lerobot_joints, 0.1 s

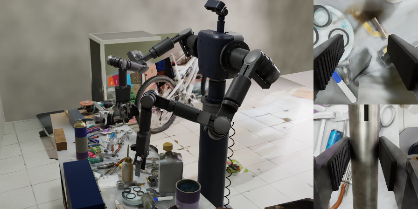R joints -28 88 44 -65 36 117 130, 524 -179 137, -2 -16 -99, -100 1 2, 30. L joints -132 -71 126 -83 -39 101 7, 604 402 101, 9 -7 -99, -64 -77 -1, 51. Camera 994 1675 901, -32 -88 -34, -94 35 0
{"right_j1.pos": -28.4, "right_j2.pos": 88.3, "right_j3.pos": 44.2, "right_j4.pos": -64.7, "right_j5.pos": 36.0, "right_j6.pos": 117.1, "right_j7.pos": 130.1, "right_grip.pos": 41, "left_j1.pos": -131.8, "left_j2.pos": -70.5, "left_j3.pos": 126.4, "left_j4.pos": -82.7, "left_j5.pos": -39.1, "left_j6.pos": 100.8, "left_j7.pos": 6.8, "left_grip.pos": 68}

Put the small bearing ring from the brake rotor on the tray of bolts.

{"right_j1.pos": -28.4, "right_j2.pos": 88.3, "right_j3.pos": 44.2, "right_j4.pos": -64.7, "right_j5.pos": 36.0, "right_j6.pos": 117.1, "right_j7.pos": 130.1, "right_grip.pos": 31, "left_j1.pos": -132.5, "left_j2.pos": -73.8, "left_j3.pos": 127.7, "left_j4.pos": -89.3, "left_j5.pos": -38.9, "left_j6.pos": 108.6, "left_j7.pos": -3.7, "left_grip.pos": 70}
